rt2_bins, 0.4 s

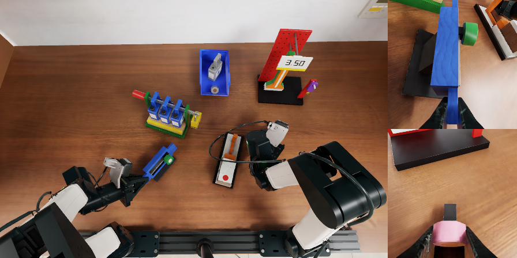R 351 -226 16, 76 -41 -50, -48 -88 0, 27. L 185 199 49, 44 -75 -50, -56 -66 50, 8. Camera 56 36 790, 37 1 -93, -1 -100 -1

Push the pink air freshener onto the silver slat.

0 121 139 158 127 132 138 217 128 128 128 128 128 128 255
